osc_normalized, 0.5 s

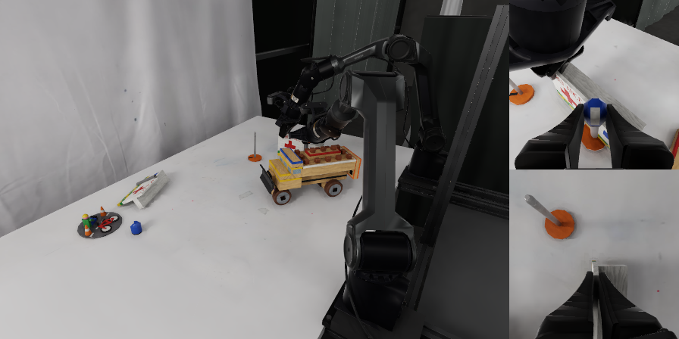R 445 -188 100, 37 1 -93, -2 -100 -2, 5. L 346 -176 108, 59 -60 -54, -72 -70 -1, 23. Camera -47 715 497, 50 -73 -47, -83 -56 0

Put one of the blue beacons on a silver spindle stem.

[0.002, -0.008, 0.000, 0.000, 0.000, -0.005, 1.00, -0.007, 0.001, 0.016, -0.009, 0.015, -0.002, 0.28]
